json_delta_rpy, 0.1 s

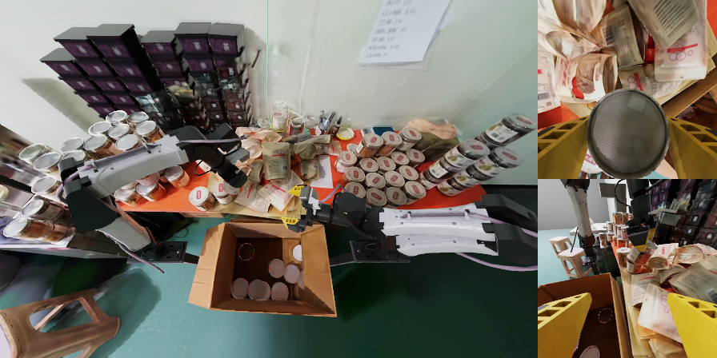R 122 -68 452, 30 93 -20, 95 -30 0, 94. L 255 133 432, 18 -23 -95, -68 -73 5, 80. Camera -88 0 974, 51 0 -86, 0 -100 0

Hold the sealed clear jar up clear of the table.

{"left": {"position": {"x": -11.1, "y": -11.5, "z": 3.5}, "rotation": {"roll": -1.7, "pitch": -0.4, "yaw": -6.7}, "grip": 0.42}}
